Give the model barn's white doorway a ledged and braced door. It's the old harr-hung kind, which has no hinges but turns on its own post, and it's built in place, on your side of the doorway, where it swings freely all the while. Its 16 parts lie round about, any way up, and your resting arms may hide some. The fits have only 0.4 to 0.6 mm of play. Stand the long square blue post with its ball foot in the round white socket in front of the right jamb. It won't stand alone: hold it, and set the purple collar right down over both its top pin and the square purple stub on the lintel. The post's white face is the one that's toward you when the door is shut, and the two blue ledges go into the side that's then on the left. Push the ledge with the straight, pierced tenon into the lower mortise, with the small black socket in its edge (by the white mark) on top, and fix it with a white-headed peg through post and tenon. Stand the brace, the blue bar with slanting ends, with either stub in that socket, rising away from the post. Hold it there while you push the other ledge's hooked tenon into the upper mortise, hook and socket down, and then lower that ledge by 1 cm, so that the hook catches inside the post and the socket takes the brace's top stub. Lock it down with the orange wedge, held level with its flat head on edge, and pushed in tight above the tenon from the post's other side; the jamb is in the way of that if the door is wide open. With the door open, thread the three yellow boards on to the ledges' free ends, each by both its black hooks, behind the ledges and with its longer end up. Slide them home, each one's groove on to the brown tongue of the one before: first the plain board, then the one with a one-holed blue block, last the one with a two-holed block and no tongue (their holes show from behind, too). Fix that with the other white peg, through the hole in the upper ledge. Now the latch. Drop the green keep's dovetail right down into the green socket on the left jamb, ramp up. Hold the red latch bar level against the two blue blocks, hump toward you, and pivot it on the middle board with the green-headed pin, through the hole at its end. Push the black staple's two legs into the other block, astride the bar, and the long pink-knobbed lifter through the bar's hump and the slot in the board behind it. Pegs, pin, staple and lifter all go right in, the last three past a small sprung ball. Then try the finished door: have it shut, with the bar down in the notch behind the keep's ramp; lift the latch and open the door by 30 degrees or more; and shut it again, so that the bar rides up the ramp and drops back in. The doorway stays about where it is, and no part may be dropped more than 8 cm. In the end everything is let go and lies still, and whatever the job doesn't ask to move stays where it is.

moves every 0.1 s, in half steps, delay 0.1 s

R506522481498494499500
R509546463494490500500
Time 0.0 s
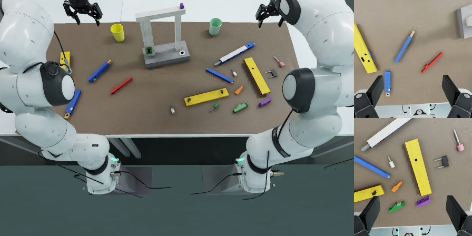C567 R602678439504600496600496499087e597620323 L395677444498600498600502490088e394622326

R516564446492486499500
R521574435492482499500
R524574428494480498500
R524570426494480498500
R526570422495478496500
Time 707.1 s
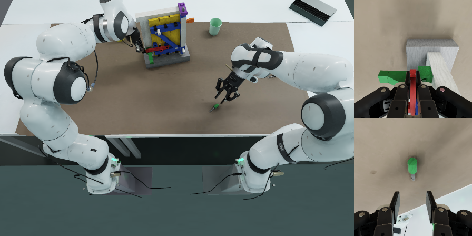C567 R550741379456582464562499421039e604619307 L451724447528596506478500598010e402624334

R497508501
R497506501
R497504501
R498504499
R498504499
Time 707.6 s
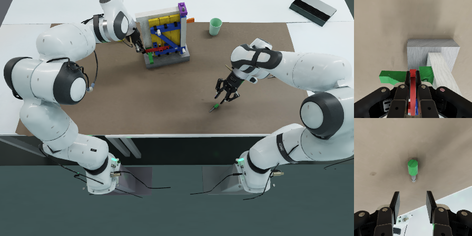C567 R550742379456582464562499422039e603619307 L451724447528596506478500598010e402624333

hold
hold
hold
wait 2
R500522500
R500538500
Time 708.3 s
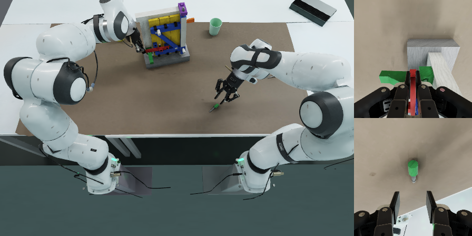C567 R550742379455582464562499422039e603619308 L451724447528596506478500598010e402624333

R500550500
R503552499
R502546501
R501536503
R499528502
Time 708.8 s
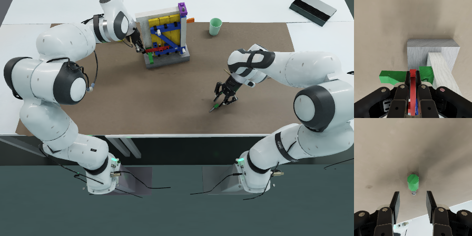C567 R550750379455582464562500422039e600619313 L451724447528596506478500598010e402624333

R499520502
R499518502
R499516502
R499518502
R500512500
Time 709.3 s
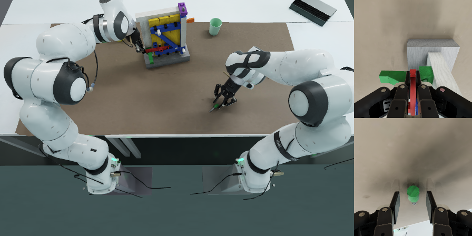C567 R550755379456582464562499422039e598619317 L451724447528596506478500598010e402624333

R500508500
hold
hold
hold
hold
R497498501502498501460
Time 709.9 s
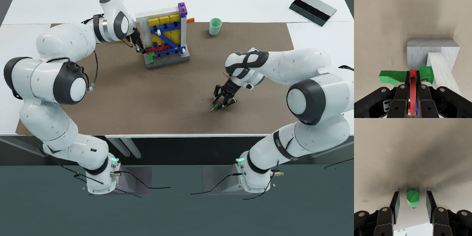C567 R550756379456582464562499422039e597619318 L451724447528596506478500598010e402624333

R497498501502500501460
R497498501500500500463
R500498500500500500478
R500498500500500500484
R500498500500500500484
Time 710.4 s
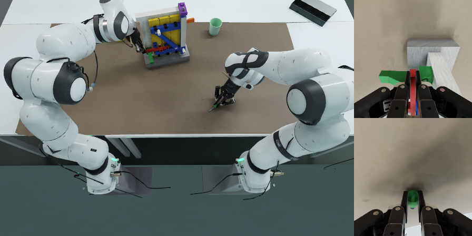C567 R550756379456582464562500422016e598619317 L451724447528596506478500598010e402624333

R500498500500500500484
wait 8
R500470500
R500440500
R500412500497502501490
R501390498
R495398507488516502490
R487416516481530503490
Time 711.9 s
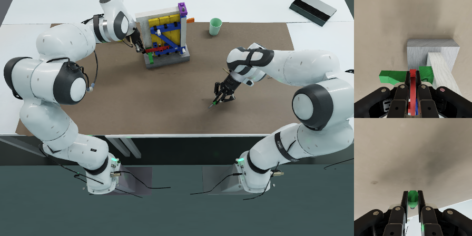C567 R547744380452580464561501421016e600619313 L451724447528596506478500598010e402624333

R480438522474538504490
R469452528469544507490
R463460532468546510490
R459462535466546510490
R461468538466546510490
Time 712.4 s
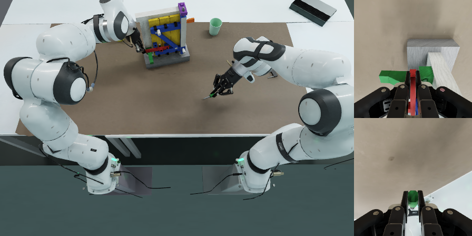C567 R540734385438572468539493408016e603619310 L451724447528596506478500598010e402624333

R459472541464546509490
R456478543463544511490
R456482544463544511490
R453488545463544511490
R452492547463544511490
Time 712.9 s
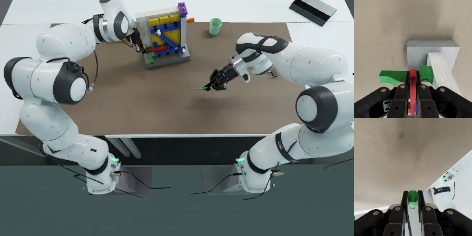C567 R531728392424560476512477403016e601619312 L451724447528596506478500598010e402624333

R450496548466544510490
R445500549466544510490
R443502548466544508490
R441504547466544508490
R442504545466544508490
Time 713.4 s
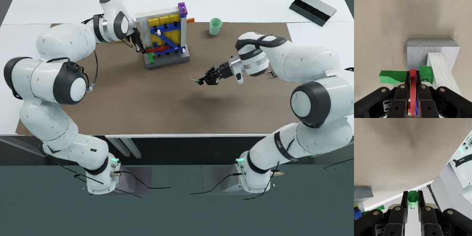C567 R522726400413548489488459410016e599619316 L451724447528596506478500598010e402624333

R443504543466544508490
R444506542466544508490
R444506542466544510490
R445506540466544510490
R445506540466544510490
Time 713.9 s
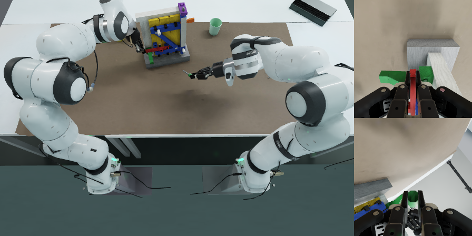C567 R512725409409541507468442425016e595619318 L451724447528596506478500598010e402624333

R444504542466544510490
R443502543466544510490
R442500545468544510490
R441500549467544512490
R438500550467542512490
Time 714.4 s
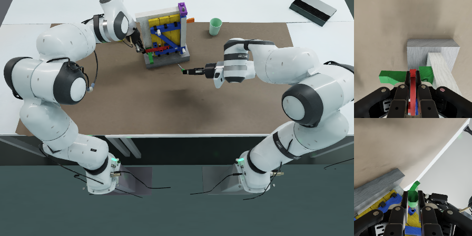C567 R503724415411536527455427449016e592620319 L451724447528596506478500598010e402624333

R437502552467542512490
R437502554467542512490
R436502556467544512490
R440504562472536510490
R447504565477528508490
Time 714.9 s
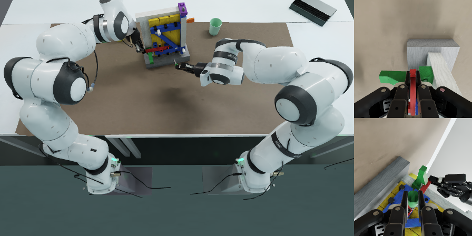C567 R495723422417536543451417474016e587621322 L451724447528596506478500598010e402624333

R455504566482522508490
R468506556487516505490
R473506549490510502490
R478506543493506501490
R479502541495504502490
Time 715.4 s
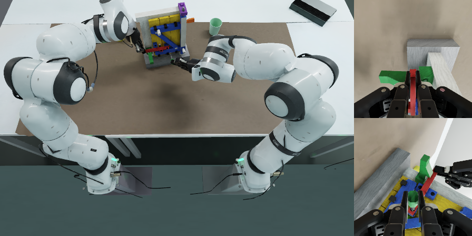C567 R489724430421537549451414486016e581623327 L451724447528596506478500598010e402624333

R482502538495502502490
R485502537
R487502536
R489502537
R490504535
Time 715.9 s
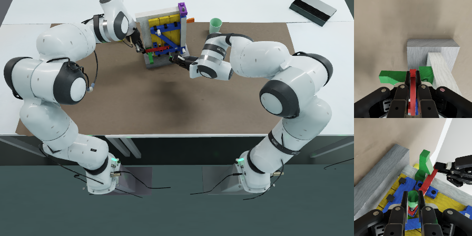C567 R487724434421536550452413487016e579624329 L451724447528596506478500598010e402624333

R492504529
R493504523
R494504519
R496502516
R496502516
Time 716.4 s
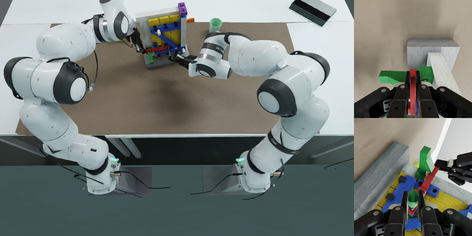C567 R487724436422536550452413487016e578625330 L451724447528596506478500598010e402624333

R496502516
R496502514
R496504509
R497504503
R496502498
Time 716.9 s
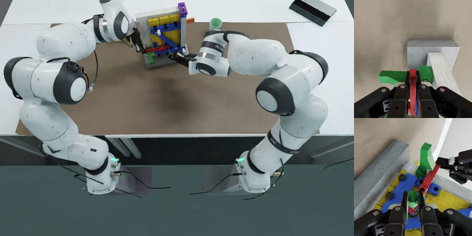C567 R486724438421537549452413488016e577625331 L451724447528596506478500598010e402624333

hold
hold
hold
R503496499
R503496499
hold
hold
R501496498
R501496498
R501498498
R501498498
hold
R501498498
hold
hold
L499500502501500498490
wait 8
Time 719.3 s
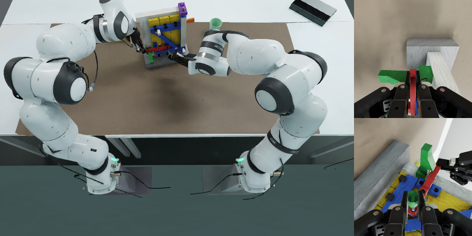C567 R486724438421537549452413488016e577625332 L451724447528596507477500597010e402624333

hold
hold
hold
hold
hold
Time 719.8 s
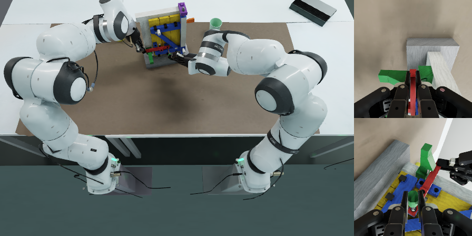C567 R486724438421537549452413488016e577625332 L451724448528596507478500597010e402624333

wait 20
R496500505
R494500510500502500490
R494500510
R492500514
R490500518
R492500520
R491500522
R491500522
R492502520
R492504520
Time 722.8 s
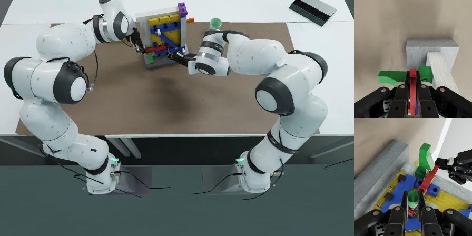C567 R486723438421537549452413488016e577625332 L451725448528596507478500598010e402624333

R492506518
R492506518
R492508518
R496510516
R497512512
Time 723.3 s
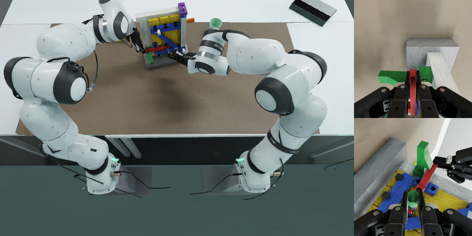C567 R485723440421536550453413488016e577626332 L451725448528596507478500598010e402624333

R501510509
R500506504
hold
R503496499
R503496497
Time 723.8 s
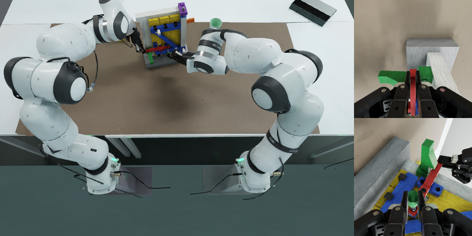C567 R485725441422537550451413489016e575627334 L451725448528596507478500597010e402624333

R502496496
R502496494
R502496496
R502496494
R502496494
R502496494
R501496498
R501496503
R500496506
R498496510
R498496510
R499498508
R500500506
R500502506
R500502506
R500502506
R500502506
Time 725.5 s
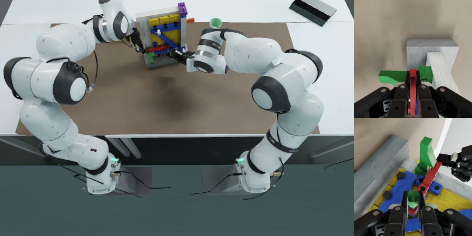C567 R484724442422537550452413489016e575627334 L451724447528596507478500597010e402624333

R500502504
R500502504
R500502504
R500502504
R500504504
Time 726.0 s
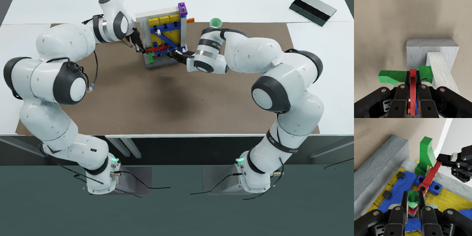C567 R484724442422537550452413489016e575627334 L451724447529596507478500597010e402624333

R500504504
R500504504
R500504504
R500502504
R500502504
R500502504
hold
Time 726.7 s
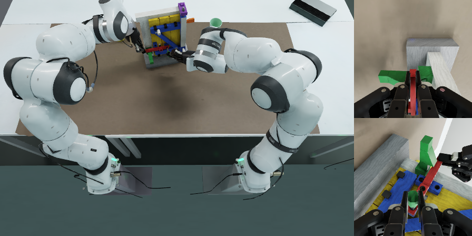C567 R484724443422537550452413489016e575627334 L451724447529596507478500597010e402624333

hold
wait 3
R502500501
R500500504
R499500508
R498500510
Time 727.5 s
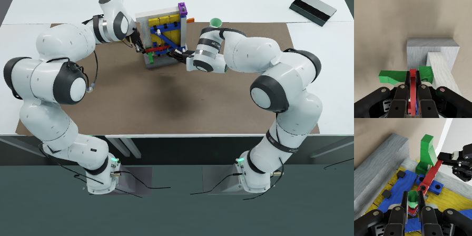C567 R484724443422537550452413489016e575627335 L451724447529596507478500597010e402624333

R497500512
R496500514
R498500510
R499500508
R500500504
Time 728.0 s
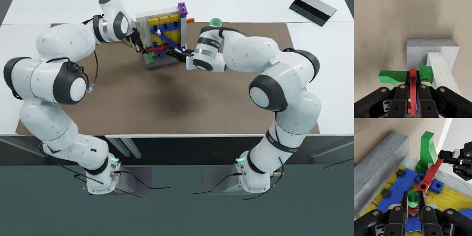C567 R484724445422537550452413489016e574628336 L451724447529596507478500597010e402624333

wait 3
R499498502
R500498504
R500498504
R500498506
R498498504
R498498504
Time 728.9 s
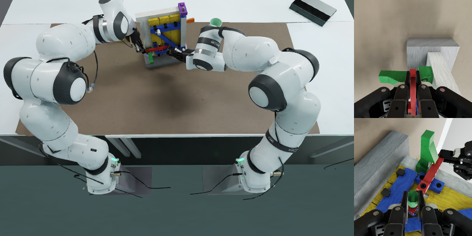C567 R484724446422537550452413489016e574628336 L451724447529596507478500597010e402624333

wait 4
L500498500
L499498497
L499498497500500500514
L499498497500500500512
L499498497500500500512
hold
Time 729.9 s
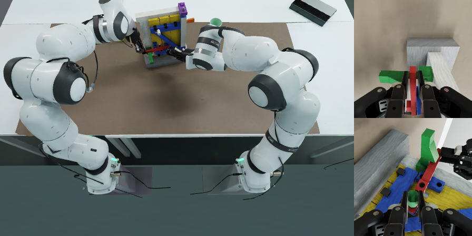C567 R484724446422537550451413489016e574628336 L451725447529596507478500597023e402624333

hold
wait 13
R497500507
R496498516
R495500522
R494502524
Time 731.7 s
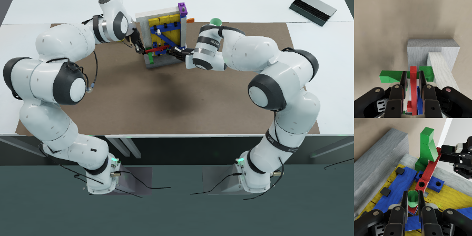C567 R483723447422537550452413489016e574628336 L451724447529596507478500598022e401624333

R494506524
R495506522
R495506522
R495506522
R495506522
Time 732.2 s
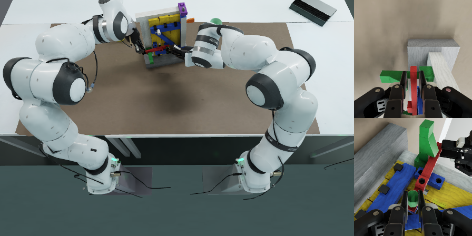C567 R483723450422537550452413489016e573629338 L451724447529596507478500598022e401624333

R497506518
R498506514
R498506510
R498506510
R498506510
R498506510
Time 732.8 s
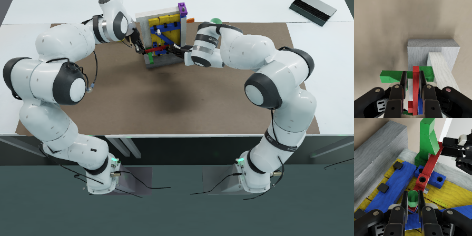C567 R482723451422537550451413489016e572630338 L451724447529596507478500598022e401624333

R498506510
R498506510
R498506510
R498506510
R498506510
R498506510
R498506510
R500502506
R500500500
hold
R500500500500500500514
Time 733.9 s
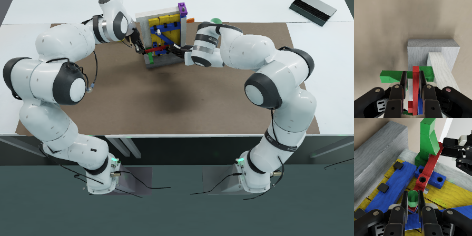C567 R482723451422538550451413489016e572630339 L451724447529596507478500597022e401624333

R500500500500500500512
R500500500500500500512
hold
R501506492
R501508487
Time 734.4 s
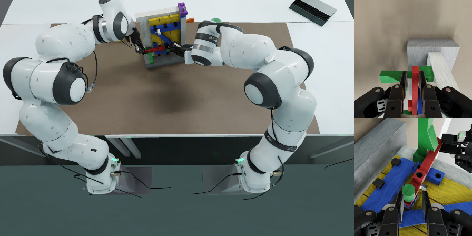C567 R483722452422537550451413489028e572630339 L451724447529596507478500597022e401624333

R501508487
R501506487
R500504489
R502502490
R503500493
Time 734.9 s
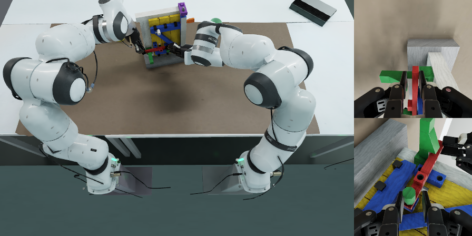C567 R482723451422538550451413489028e572630339 L451724447529596507478500597022e401624333

R505500493
R504498495
R503496497
R503494497
R503492499
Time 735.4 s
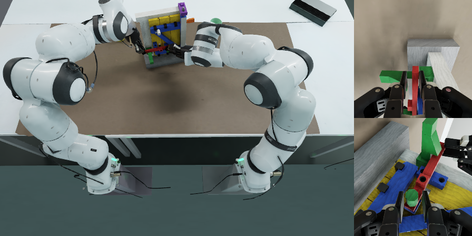C567 R482724451422538550451414489028e572630339 L451724447529596507478500597022e401624333

R503492499
R503492499
R501494498
R503496497
hold
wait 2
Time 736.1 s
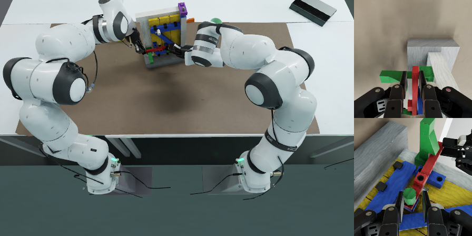C567 R483723451422538550451413489028e572630338 L451724447529596507478500597022e401624333

hold
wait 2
R518492484 L494474500
R536484465 L486448496
R552474448 L478422495
R564466435 L473406491
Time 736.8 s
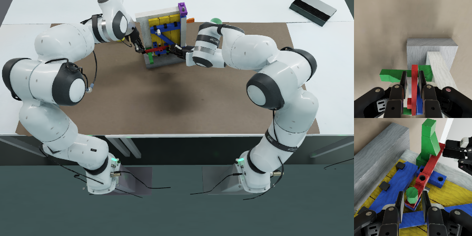C567 R486723448422539550451414490028e575628336 L450721447529595508477499597022e401623331

R549468449 L477424493
R532476465 L484452496
R523478486518492494500 L472476490500516506500
R521478502530486486500 L457490484501534509500
R526476511541480480500 L440490477504546512500
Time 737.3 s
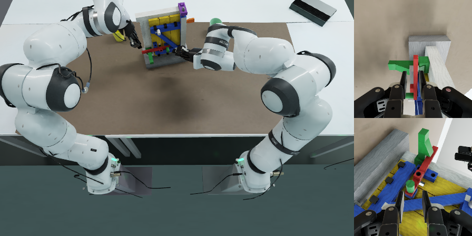C567 R493718442422539550449416485028e581623329 L446711445529595507484498599022e399622326

R529470514546478478500 L426486474505550515500
R529464514549476477500 L422482468506552518500
R530462512549476477500 L422482463508552518500
R528460510549476477500 L423484461508552518500
R529460508549476477500 L424486460508552518500
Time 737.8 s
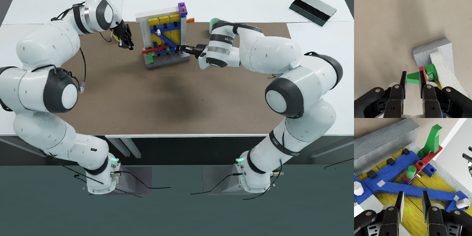C567 R499713445422538549440433457028e584622327 L435709441525597503518492598022e397621323

R529462508549476477500 L423488457508554518500
R529464508549476477500 L423488457508554518500
R531468509549474477500 L421488456508554518500
R530470510549474477500 L421486456508552518500
R534474512549474477500 L421486456508552518500
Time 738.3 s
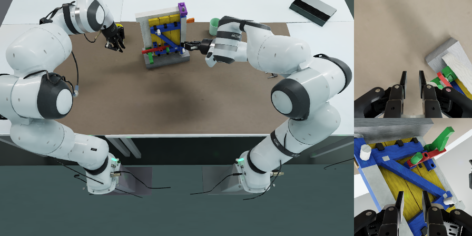C567 R505707446420537548440458432028e588621325 L423708435518598502551489585022e395620317

R534476512549474477500 L421486456508552518500
R534480512549474477500 L421486456508552518500
R534480512549476477500 L421486456508552518500
R536482513549476475500 L420484458508552518500
R536482513549474475500 L420484458508552518500
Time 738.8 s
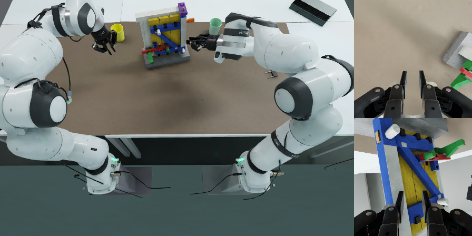C567 R512704449419537546447489416028e590621324 L411706430511599504578489562022e393619309

R536482513549474475500 L421484456508552518500
R536480513549474477500 L421484456508554518500
R538482513549474477506 L421484456508554518500
R538482513549474477506 L421482456508552518500
R538484513549474477510 L422482459509552519500
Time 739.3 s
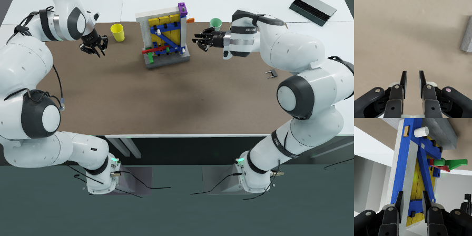C567 R520703451418538544462522410034e592621324 L399704424505600506595493530022e390619301

R540486512549472477505 L424482460510552517500
R540488512549472477511 L443486470507536514500
R542490513549472477507 L463490480506520511500
R543490516549472477514 L476492490505508509500
R543490516549472477509 L484494498503504508500
